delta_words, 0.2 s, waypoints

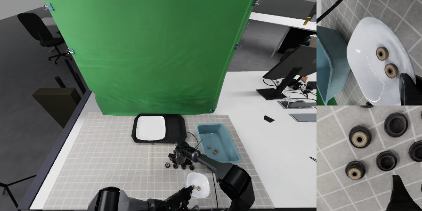R 119 854 309, 2 100 2, 92 -1 -40, 29. L 157 840 155, 64 66 40, -55 75 -37, 3. Camera 923, -1 72 69, 100 2 0

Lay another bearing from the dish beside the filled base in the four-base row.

R right 30 up 40 near 50 tipnear 4 cw 16 tipleft 3 close 1 L right 1 up 1 tipaway 0 close 3
